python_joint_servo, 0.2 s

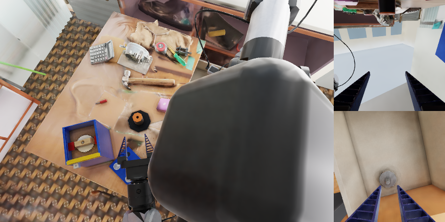R joints 4 -87 84 -99 56 28 69, 5 -498 -57, 30 -11 -95, -31 -95 1, 34. L joints -46 47 -98 -103 -108 45 121, 281 -74 185, 42 -91 0, 91 42 0, 75. Camera 131 17 889, 9 -31 -95, -96 -29 0
right.servo_j([0.076, -1.511, 1.466, -1.724, 0.973, 0.490, 1.202])
right.gripper.move(0.034)
left.servo_j([-0.796, 0.819, -1.708, -1.796, -1.892, 0.788, 2.106])
left.gripper.move(0.075)

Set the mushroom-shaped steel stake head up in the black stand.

right.servo_j([0.118, -1.485, 1.396, -1.696, 0.965, 0.458, 1.200])
